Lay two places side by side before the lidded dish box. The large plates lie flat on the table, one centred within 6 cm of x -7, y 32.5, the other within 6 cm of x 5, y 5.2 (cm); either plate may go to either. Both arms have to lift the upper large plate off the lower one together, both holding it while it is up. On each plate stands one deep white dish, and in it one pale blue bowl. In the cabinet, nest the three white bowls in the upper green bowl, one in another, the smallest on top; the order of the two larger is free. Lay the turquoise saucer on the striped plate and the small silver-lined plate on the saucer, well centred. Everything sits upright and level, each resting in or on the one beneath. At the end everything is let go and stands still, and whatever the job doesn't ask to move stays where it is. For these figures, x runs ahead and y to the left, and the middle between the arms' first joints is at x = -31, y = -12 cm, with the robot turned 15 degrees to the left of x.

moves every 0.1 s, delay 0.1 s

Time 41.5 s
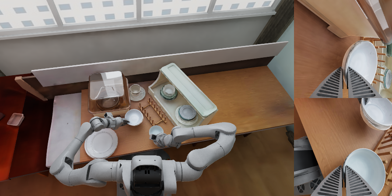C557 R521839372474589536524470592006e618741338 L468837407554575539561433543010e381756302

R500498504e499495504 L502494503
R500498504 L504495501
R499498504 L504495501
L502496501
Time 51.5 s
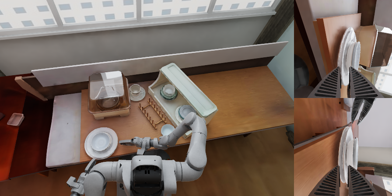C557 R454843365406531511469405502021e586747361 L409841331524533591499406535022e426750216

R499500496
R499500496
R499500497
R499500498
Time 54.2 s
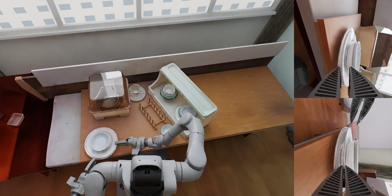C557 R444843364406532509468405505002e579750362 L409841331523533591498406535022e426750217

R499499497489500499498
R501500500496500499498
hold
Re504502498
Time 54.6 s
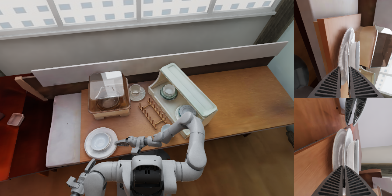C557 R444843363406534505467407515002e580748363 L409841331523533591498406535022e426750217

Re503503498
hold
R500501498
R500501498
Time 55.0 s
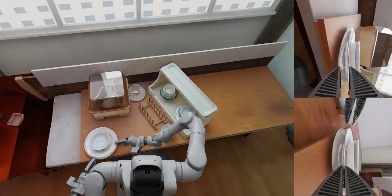C557 R444843364406534505467407516002e581748362 L409841331523533591498406535022e426750217

hold
hold
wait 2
L501499505499500500500
L502498510498500500500
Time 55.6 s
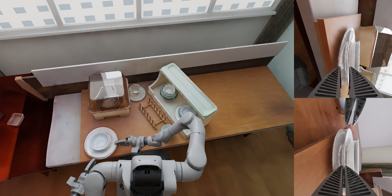C557 R444843363406534505467407516002e581749362 L408841331523534591498406535022e426751217

L504498512
L505499512
L505500512
L505500511
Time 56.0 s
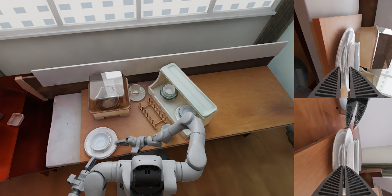C557 R444843363406534505467407516002e581749362 L409841336523535591498407536022e427752217

L505500509
L503500506
L503501505
L503501506
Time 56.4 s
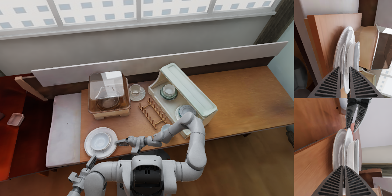C557 R444843363406534505467407516002e581749362 L410841338523535591498407536022e427753218

L504500507
L504500507
L503500505
L502500503500500501478
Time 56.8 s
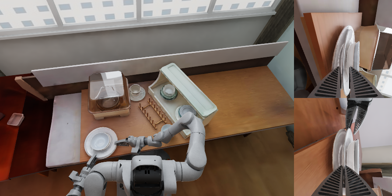C557 R444843363406534505467407516002e581749362 L410841340523535591498407536022e427754218

L502500502499500501478
L502499501500501500494
L502497501
L502497501
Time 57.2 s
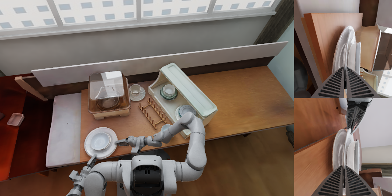C557 R444843363406534505467407516002e581749362 L410842340523536591499407537002e427754218

L502498501
L502498501
L502498501
L502498501
L502498501
L502499501
L502499501
L502499501
L502499500
L502499500
L502499500
L502499500
L502499500
L502499500
R500494500 L502493500
R500488500 L502487500
R500479500 L502478501
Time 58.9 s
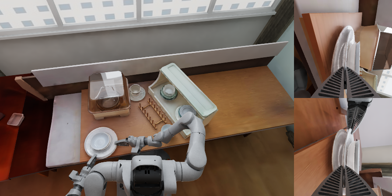C557 R444842363406534505467407516003e581748362 L410841340523535591499407537002e427753218

R500473501 L502473501
R499480501 L501481500
R499491501 L501492500
R499497501 L501498500
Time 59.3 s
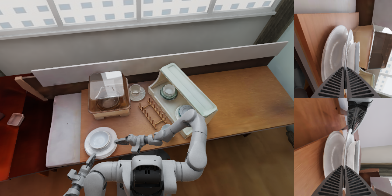C557 R444835363406535505467407516003e583743364 L410834340523536591499407537002e428750216

R499497501 L501498501
R499497501 L501498501
R499497501 L501497501
R499498501 L501498501
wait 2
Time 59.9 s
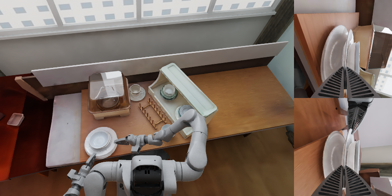C557 R444835363406535505467407516003e584742363 L410834340523535591499407537002e428750215

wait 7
R503499501 L504499502
R507499502501501501498 L508499503500501500498
R517499503501503501498 L516500507501503500498
R525500504502504500498 L523501509501504500498
R534499506502506500498 L531501514502506500498
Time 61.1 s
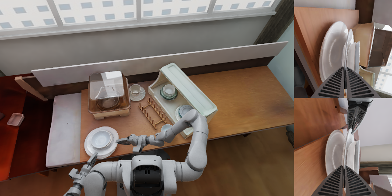C557 R450835364406534508467407516003e588741362 L416834342526535590500407536002e429751216

R540498508502507501498 L537500517503507500498
R544498509502507501498 L540500519503507500498
R544497510503507501498 L540499519503507500498
R544497510503508500498e536497476 L540499519503507500498
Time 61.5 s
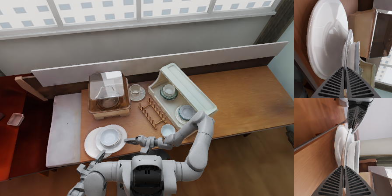C557 R467836367408534518469406517003e599739357 L431835348535533588504406534002e430755218

R544498509503508500498e538499471 L540500520503507500498
R546500509502508501498 L542501520503508500498
R545501508502508501498 L541502520503508500498
R543503509502507501498 L540503520503507500498
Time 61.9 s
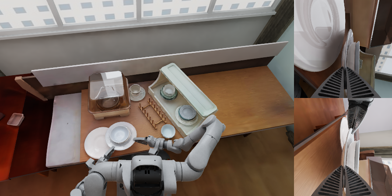C557 R485836370410533529471406517003e611738346 L447836355544530585507405530002e431761221

R542505510502507501498e529504462 L539506520503506501498
R541508509502506500498e528509458 L539509519502506501498
R542513507501507500498 L539512519502506500498
R535515506501506501498 L532514516502505500498
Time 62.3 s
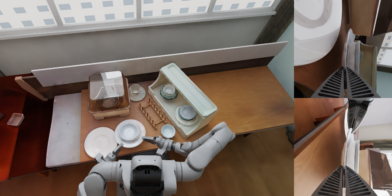C557 R501839375413532538472405516003e620739335 L463839362551528581510404527002e431768226

R528516503501504501498e510513473 L527515513502504500498
R517515500e508515475 L515514508
R510516496 L509514504
R504514495 L503512502
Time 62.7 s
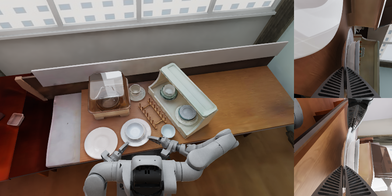C557 R509845377414531542473405516003e623743327 L470845365554527580511404525002e431774230

R501510496 L500509503
R499507496e501509491 L499506503
R499505496e502508489 L499504502
R501504494 L500503501
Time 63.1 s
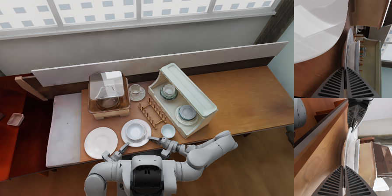C557 R509847377414530542474405515003e622746326 L470847366554527580511404525002e431775232

R500503494 L500502501
R499502496
R499501496
R499501496
R499501496
R499501496
R499501496
R499501497
R499501497
R499501496
R499501497
R499501497
R499501497499500500514 L500501501500500500514
R500501497499500500513 L500501501500500500513
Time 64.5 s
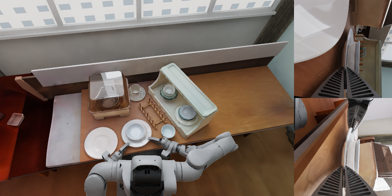C557 R509848376415531542474405516004e623747325 L470847366554526580511404524004e431775232

R500500498500500500511 L500502501500500500511
R502501501 L498503499
R502501501 L498502499
R501500501 L498502500
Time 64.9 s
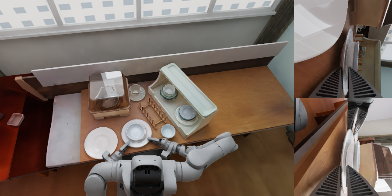C557 R509848375414531541474405516014e623747324 L471847366554526580510403524014e431775232

L498502500
R508500497 L494501493
R515500494 L490500487
R519497493 L488499482
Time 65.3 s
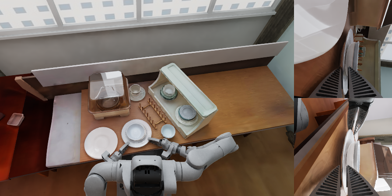C557 R512848374414531542474405516015e624746322 L469847364554526580510403524015e430774231

R519495493 L488499481
R518475494e515482466 L489479481
R518456495e518472447 L489460481
R513467501 L497472486
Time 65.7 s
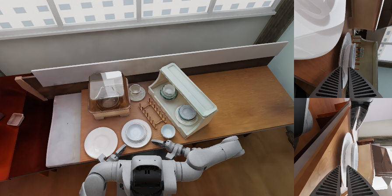C557 R519841368414532540473405517015e628741314 L463838358553525581510403523015e429768227

R505484510 L503494491
R501497504 L503502496
L503501498
L503501498
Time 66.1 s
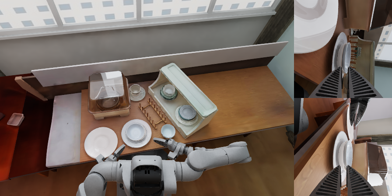C557 R520836370415531542474405516015e630737307 L463836357554526580510403524015e429765224

L503501498
L502501498
hold
hold
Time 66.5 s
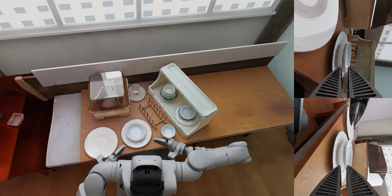C557 R520836370414531542474405516015e630737307 L463836356554526580510404524015e429765224

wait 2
R501497505500503501500
R503494510500506502500
R507487523501513503505
R509481532502517505505
R512478535502520506506
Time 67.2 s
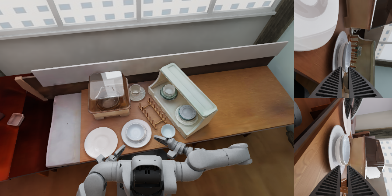C557 R522832378420527554480404519018e630738304 L463836356554526580510404524015e429765224

R513479534501521506500
R514481531499521506500
R515482529498520505500
R517484526497520505500
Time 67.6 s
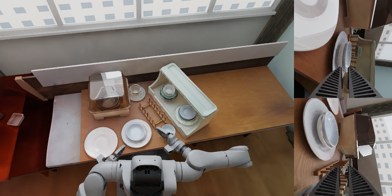C557 R527824392437522575494403523021e630739302 L463836356554526580510404524015e429765224

R518485524497520506500
R518488518495519505500
R517490514493518505500
R517490512491518505500
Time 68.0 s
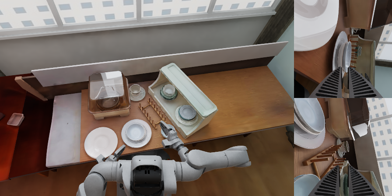C557 R535818401459524588509405530021e629742303 L463836356554526580510404524015e429765224

R517492509490517505500
R515493503488516504500 L500495506499503501500
R514495499486514504500 L501490511499505502500
R511497493485512503500 L502479522499510505506
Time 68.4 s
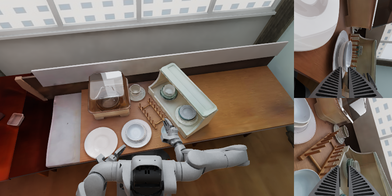C557 R542817402477538589524413543021e629743306 L464835358556528578512404526015e425766226

R511497492484511503500 L503475529498514507506
R506498487483508502500 L504477531497517509500
R505498485483506501500 L504485529496517510500e435501549
R504501481483503500500 L501493524494516512500e434490553
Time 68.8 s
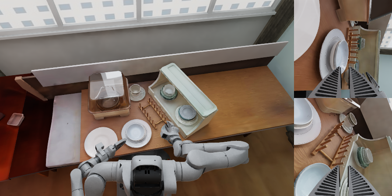C557 R545819396487561578533429562021e628741311 L466827368568538562527408527019e410768239

R502502479483501499500 L496500522493514514500
R503507475482499498500 L494504519493513514500
R502509475482497497500 L492507518493512514500
R504513474483496497500 L490510516493509514500
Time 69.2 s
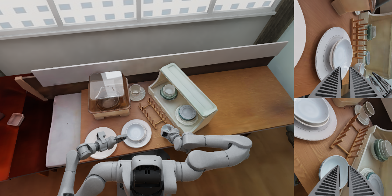C557 R545823385488578561532445577021e628737316 L466828373570555545546416530019e391764257

R503513476485495497500 L489511515493508514500
R504512479488496497500 L490510512494506511500
R503510483491496497500 L489508512496504510500
R502507489494497498500 L492505509498502506500
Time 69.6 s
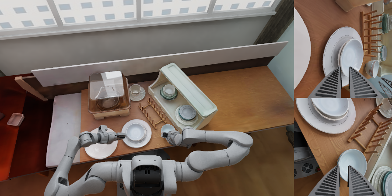C557 R546829373488590541525463589021e627733321 L464834375563571530564430531019e381756275

R502504494496498498500 L494501508499501504500
R502501499e499493506 L496500506e496490508
Re499494504 L497499506e497492504
R499496505 L499499504
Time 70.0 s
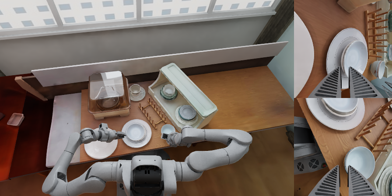C557 R547830371488592537523466591021e627732323 L462835377561574528567433531019e379753280

R500498503 L499499503
L499499503
L499499503
L499499502
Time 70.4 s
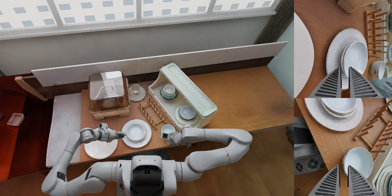C557 R547830372488592538523466591021e627732323 L462835377561574529567433531019e379752281

hold
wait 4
L504506504
L509512507
R499507504 L508512508
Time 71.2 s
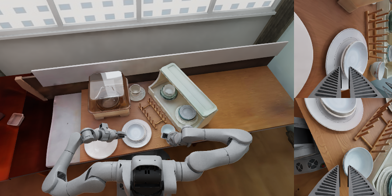C557 R547830372488592538523466591021e627732323 L464837378561574528566432532019e379753282

R498513507 L506507508
R497516504e497496509 L505505505
R497514499e498493508 L504504504
R496505508 L503504503
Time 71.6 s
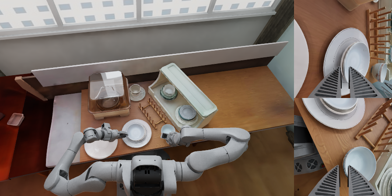C557 R547835374489592537523466591021e626732325 L466840380561574529566432532019e380755284

R497506505 L502503502
R498508500 L502503502
R498509497 L502503501
R498508498e498493506 L502503502
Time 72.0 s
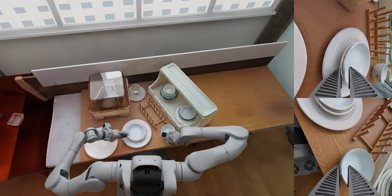C557 R546837377489592539523465591021e625730328 L467841380561574529566432532019e380756285

R499508498e498491506 L502503501
R498501506 L502503502
R498501504 L502503501
R499502500500500500479 L501502501501500500480
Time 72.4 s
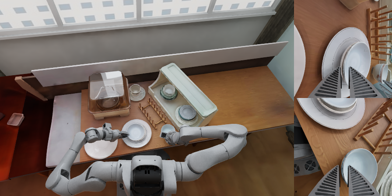C557 R546839377489592538523465591021e625729329 L468841381561574529566432532019e380757285

R499502498500500500479 L501501501501500500480
R499502497499500501495 L501501500500500500495
R499502496
R499502497e500497502
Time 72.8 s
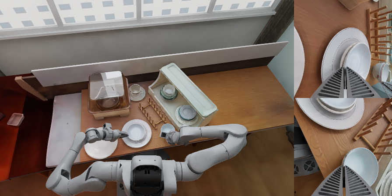C557 R546839377488592538523466591002e625729329 L468842381561573529566432531003e380757285

R499501498e499497503
hold
hold
hold
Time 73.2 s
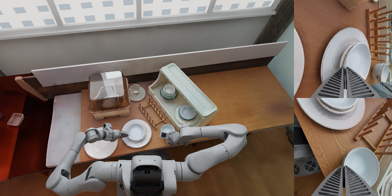C557 R545839376488592537523466591002e625728329 L468842381561573529566432531003e380757285

hold
hold
R500492500 L499495499
R500485500 L499490499
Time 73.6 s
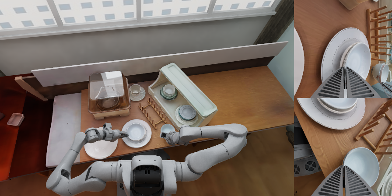C557 R545838376488592537524466591002e625727329 L468841381561574529566432532003e380757285

R501465500 L501476500
R501447503 L502465500
R501462506e501481500 L502476500
R502485507e500490502 L502493498e496489502
